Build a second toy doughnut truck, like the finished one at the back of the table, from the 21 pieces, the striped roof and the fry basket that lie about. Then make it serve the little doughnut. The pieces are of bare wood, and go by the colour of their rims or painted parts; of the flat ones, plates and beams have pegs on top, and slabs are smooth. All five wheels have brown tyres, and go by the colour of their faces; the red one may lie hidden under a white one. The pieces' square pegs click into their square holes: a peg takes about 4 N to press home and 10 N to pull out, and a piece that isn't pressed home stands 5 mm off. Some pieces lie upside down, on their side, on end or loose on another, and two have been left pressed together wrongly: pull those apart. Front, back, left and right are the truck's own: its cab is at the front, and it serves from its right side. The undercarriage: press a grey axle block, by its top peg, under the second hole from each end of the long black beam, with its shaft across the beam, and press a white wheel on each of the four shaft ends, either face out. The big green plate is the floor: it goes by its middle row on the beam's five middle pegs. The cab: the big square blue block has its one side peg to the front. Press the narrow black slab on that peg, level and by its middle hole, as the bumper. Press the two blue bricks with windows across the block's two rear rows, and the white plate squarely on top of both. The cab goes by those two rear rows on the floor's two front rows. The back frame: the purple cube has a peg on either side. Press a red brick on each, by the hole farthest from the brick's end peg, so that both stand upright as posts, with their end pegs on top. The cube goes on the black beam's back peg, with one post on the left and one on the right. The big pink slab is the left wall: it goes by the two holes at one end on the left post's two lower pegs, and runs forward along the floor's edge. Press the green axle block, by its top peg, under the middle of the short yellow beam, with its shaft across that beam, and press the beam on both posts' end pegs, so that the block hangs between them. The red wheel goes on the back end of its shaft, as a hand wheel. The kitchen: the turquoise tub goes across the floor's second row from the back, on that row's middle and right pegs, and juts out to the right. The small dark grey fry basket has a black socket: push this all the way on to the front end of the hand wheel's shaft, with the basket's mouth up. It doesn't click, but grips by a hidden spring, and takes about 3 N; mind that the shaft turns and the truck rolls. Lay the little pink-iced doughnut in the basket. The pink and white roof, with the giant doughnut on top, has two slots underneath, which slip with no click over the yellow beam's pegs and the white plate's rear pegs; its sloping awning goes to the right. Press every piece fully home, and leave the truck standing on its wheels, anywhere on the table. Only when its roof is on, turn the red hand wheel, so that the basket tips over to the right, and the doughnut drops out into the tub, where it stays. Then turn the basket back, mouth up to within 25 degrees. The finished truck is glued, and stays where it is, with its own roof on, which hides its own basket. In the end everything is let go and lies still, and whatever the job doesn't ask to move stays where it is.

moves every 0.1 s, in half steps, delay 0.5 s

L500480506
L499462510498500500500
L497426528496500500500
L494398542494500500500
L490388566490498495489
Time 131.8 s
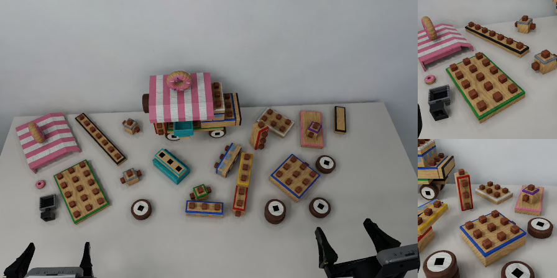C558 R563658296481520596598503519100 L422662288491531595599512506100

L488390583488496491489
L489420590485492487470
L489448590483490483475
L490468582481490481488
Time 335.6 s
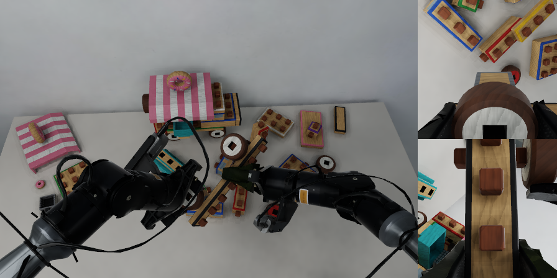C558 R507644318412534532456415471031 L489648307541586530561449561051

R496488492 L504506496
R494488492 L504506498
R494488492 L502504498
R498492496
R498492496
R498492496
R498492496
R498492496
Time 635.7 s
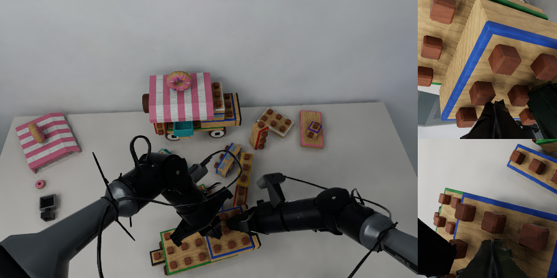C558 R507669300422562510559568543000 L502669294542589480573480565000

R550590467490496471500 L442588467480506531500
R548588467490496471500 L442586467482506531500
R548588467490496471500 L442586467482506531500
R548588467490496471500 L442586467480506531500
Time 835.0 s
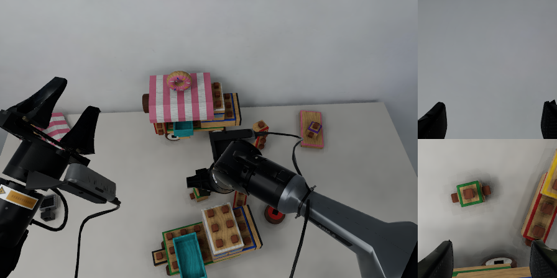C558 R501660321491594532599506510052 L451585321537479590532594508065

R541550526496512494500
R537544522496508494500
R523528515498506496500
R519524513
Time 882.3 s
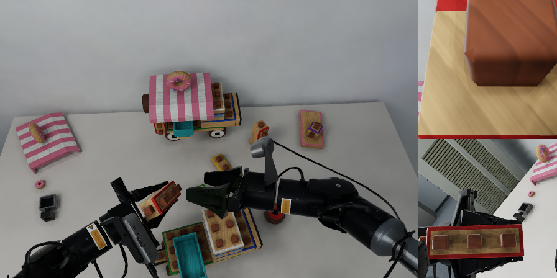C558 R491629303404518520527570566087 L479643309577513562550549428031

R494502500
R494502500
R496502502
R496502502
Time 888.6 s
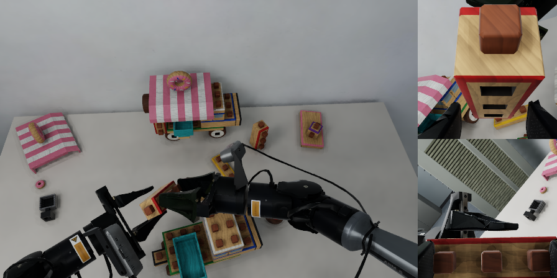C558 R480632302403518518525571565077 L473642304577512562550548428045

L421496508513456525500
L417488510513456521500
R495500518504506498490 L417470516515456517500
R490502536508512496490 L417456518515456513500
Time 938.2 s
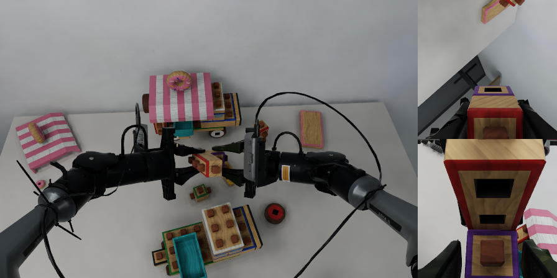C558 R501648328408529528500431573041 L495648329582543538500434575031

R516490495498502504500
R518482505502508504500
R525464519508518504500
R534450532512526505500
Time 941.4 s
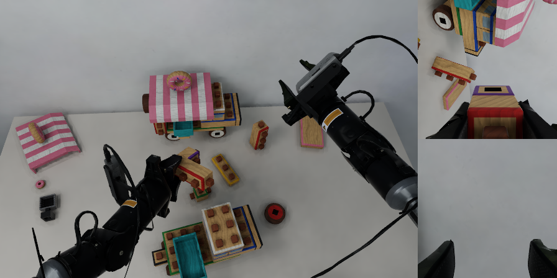C558 R540622365466518592569437537051 L483649324544531584495407536031

R528556496474514493500 L520480467515514491490
R529562490470514494500 L518482471513514491490
R527568485466514496500 L517482473513512491490
R515576483462514504500 L513482479510510493490
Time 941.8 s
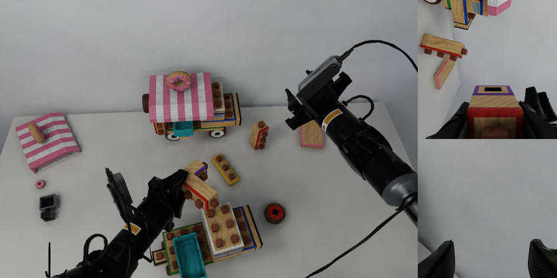C558 R545630365476532592570440539051 L486647318552516584490404525031

R501582484459514514500 L511484485508508496490
R483578483461512522500 L508488492506506498490
R471574482463510526500 L506490492506504498490
R463570476461506526500 L504490494506504498490
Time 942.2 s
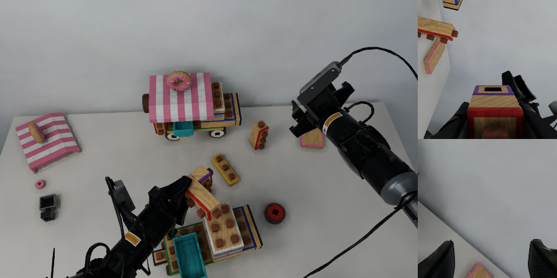C558 R551641362486550586572446543051 L489646313558509581487403521031

R459570472461504524500 L504490494506504498490
R456568468459500524500 L504488496506502498490
R452568465459498522500 L504488496506502498490
R453572485463498518500 L504488496506502498490
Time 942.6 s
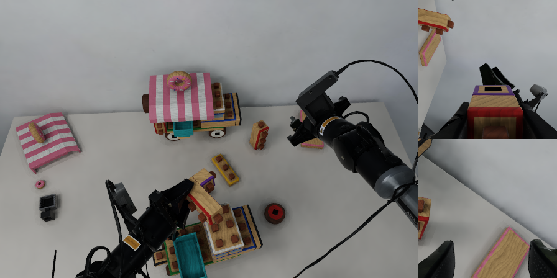C558 R549653359486566574581465547051 L489646312559509580487403520031

R452576507467498516500 L504488496506502498490
R461566520475498511500 L504488496506502498490
R472560531484498505500 L502488496506502498490
R480552537492498502500 L502488496506502498490
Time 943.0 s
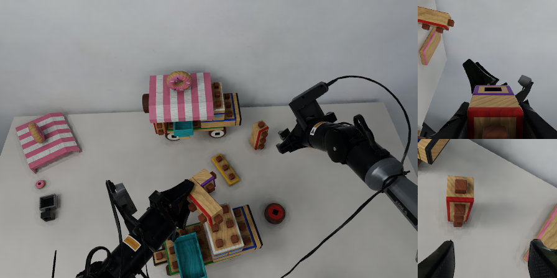C558 R543661354478577560585485550051 L490646312560508580487403520031

R486546539 L502488496506502498490
R490540534498498500500 L502488496506502498490
R493524524 L502488498506502498490
R495520524 L502490498506502498490
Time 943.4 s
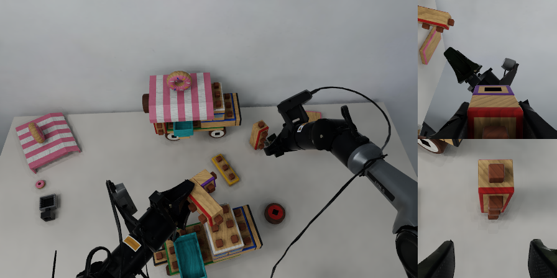C558 R537672356473584547586499551051 L490646312560508580487403520031

R495518524 L502492498
R495518524504500498500 L502496498
R495518522
R495516520
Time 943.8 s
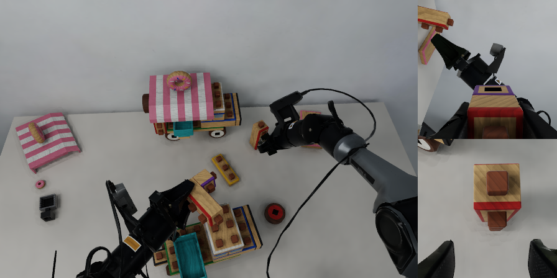C558 R535679360472586544585501552051 L490645312560508580486403520031

R495516518
R497516516
R497514516
R497510512
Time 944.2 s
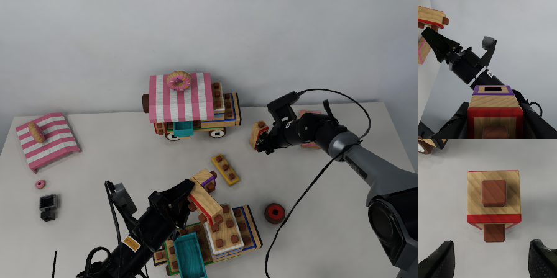C558 R535682362472586543585501552051 L490644312560506580486403518031

R497506510
R497502510
R498502508
R500502508
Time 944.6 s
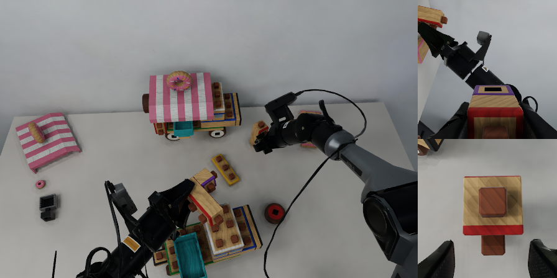C558 R534684364473586543585501552051 L490644311561505579486403517031

R500502508
R500502508
R500502508
R500502508
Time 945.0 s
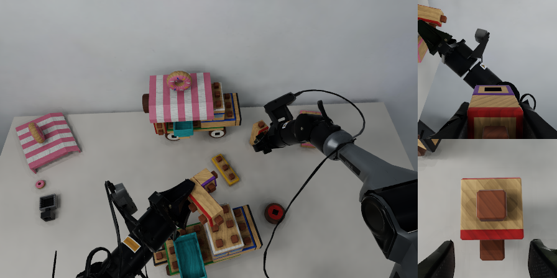C558 R534684364473586544585500552051 L490644311561505579486403517031

R500502506
R500502504
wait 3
R498506502 L504494504504502500490
R496510506 L506488508508504500490
R491520510498500500500 L505484510510504501490
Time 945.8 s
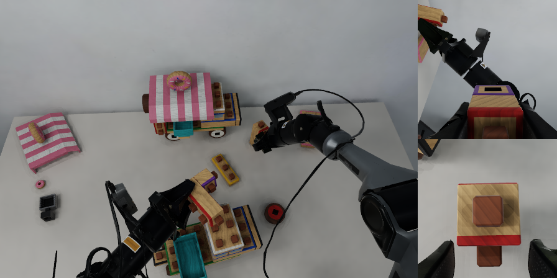C558 R534685365473585545586500552051 L490644311561505579486403517031

R489526513 L507480512512504501490
R489528515 L505482510508502498490
R489528515 L504482508506500498490
R491522514 L502486506
R491518512 L502486506
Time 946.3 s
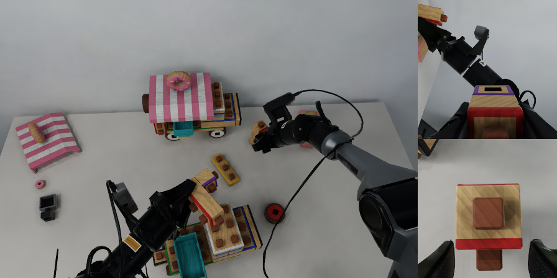C558 R533686366473585545585500552051 L490644312562505578487402516031

R493512510 L502486506
R494508508 L502486506
R496502506 L502486506
L502488506
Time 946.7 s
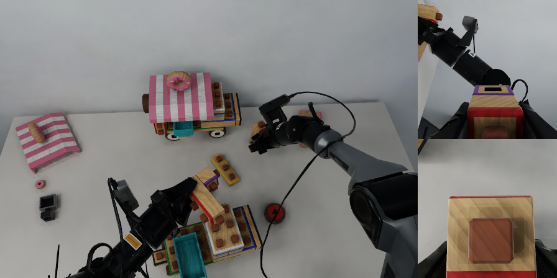C558 R532692368473586544585500552051 L491644312563503578488402513031

R498498502502502502460 L502490504
R498498500500502502460 L500494502
R500500500500502502464 L500496502
R500500498500502502470 L500496502
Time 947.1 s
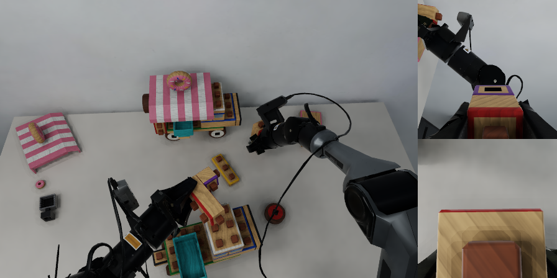C558 R531693369473586544585500552051 L491643312563503578488402513031

R500500498500502500470 L500496502
R500500498500502500470 L500496502
L498496502
L500496502
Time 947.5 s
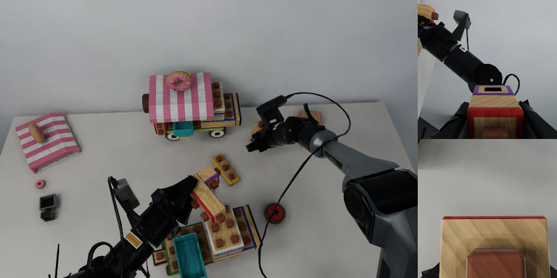C558 R531693369473585545585499552031 L491643313563502578488402512031

L500496502
L500496502
R502490498
R502478496
R510456503506498496490
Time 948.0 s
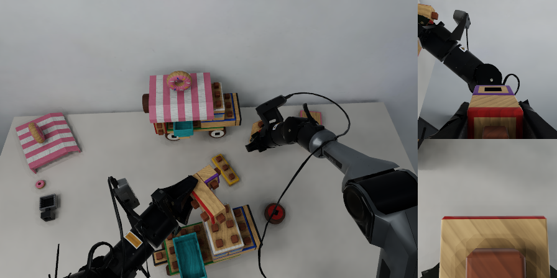C558 R531693370473585545585500552031 L491642313563502578488402512031

R518436507513494491490
R531436512521488481490
R541444512527486475490
R546456508530482472490
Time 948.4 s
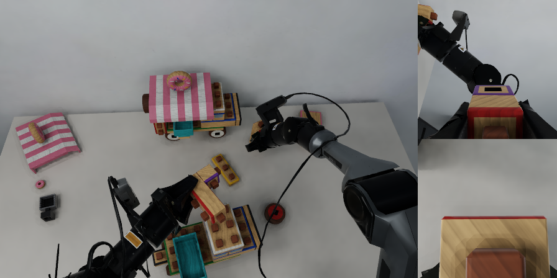C558 R531693370474585545586499551031 L491642313563502578488402512031

R548460507532480470490
R548462503530476468490
R548460501528474465490
R536452506532476470490
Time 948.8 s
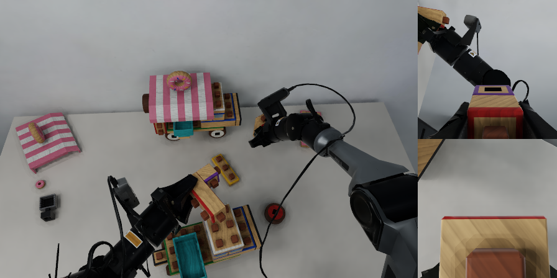C558 R535684371478582553581485556031 L491642313563501578487401512031

R525444513535476476490
R504430530543480488490
R490418542546484498490
R482410543550486507490
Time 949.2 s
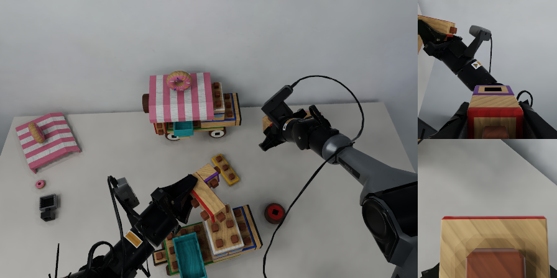C558 R541681371484577561571466562031 L491642313563501578487401512031

R478404541550486509490
R489430525536492508490
R489434513532488502490
R490434503534484496490
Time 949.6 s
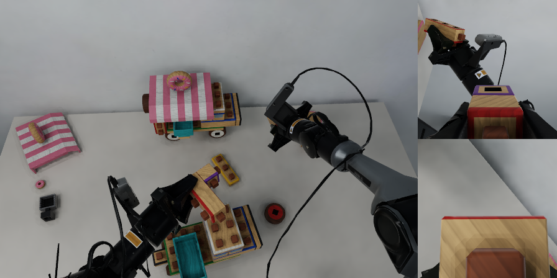C558 R542673374482565574559447561031 L491642313563501578487401512031

R491440487533478486490
R492448472531474478490
R490458459528470471490
R488464455528468469490
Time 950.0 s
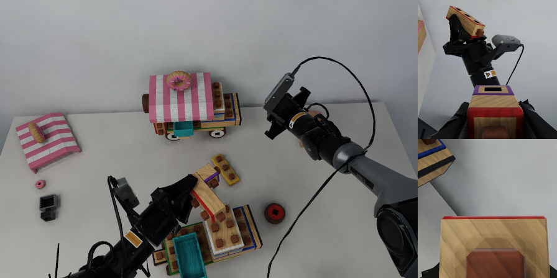C558 R538662379473547584558438553031 L491642313563501578487401512031

R481464451529468474490
R477462449529466478490
R471460446531464482490
R467458442531464484490
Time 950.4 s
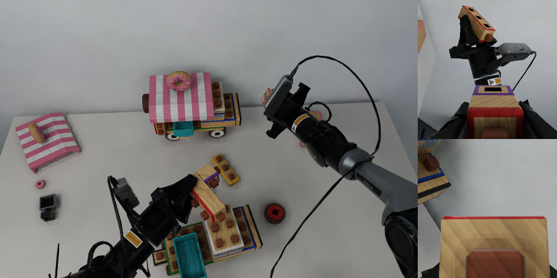C558 R535655375463536586540423550031 L491642313563501578487401512031

R461460436531462486490
R462462432529462488490
R462466426527462489490
R464472422524462491490
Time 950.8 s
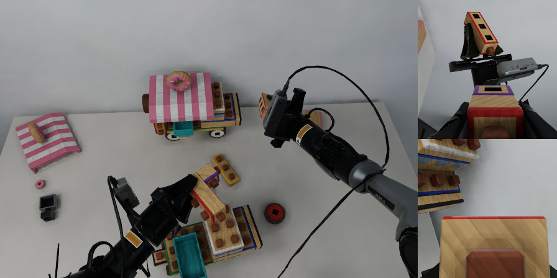C558 R531651367452530582523413545031 L491642313563501578487401512031

R475478445518472495490
R479482443516472495490
R477484435516472495490
R481486441514476497490
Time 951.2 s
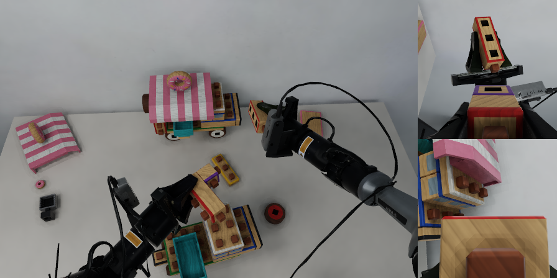C558 R524646357436522574507406535031 L491642313563501578487401512031

R481488435514474497490
R480490429516470497490
R483490435514472497490
R485492439512476499490
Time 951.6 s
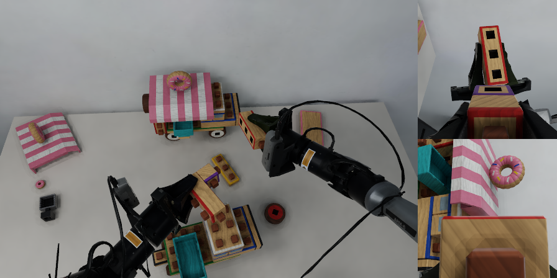C558 R518644345423518561498403525031 L491642313563501578487401512031

R489494447510480499490
R492494454508484498490
R494496460506486500490
R497496474504492500490
